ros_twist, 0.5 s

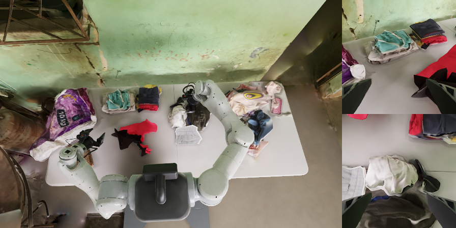R 511 -162 184, 3 35 -94, 100 3 4, 79. L 349 405 191, 73 -31 -61, -39 -92 -1, 80. Camera -2 -40 1321, 37 -1 -93, -4 -100 -1

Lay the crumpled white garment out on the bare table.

right_twist: {linear: {x: -0.002, y: 0.020, z: -0.084}, angular: {x: 0.00, y: 0.00, z: 0.00}}
right_gripper: {position: 0.080}
left_twist: {linear: {x: 0.000, y: 0.000, z: 0.000}, angular: {x: 0.00, y: 0.00, z: 0.00}}
left_gripper: {position: 0.080}
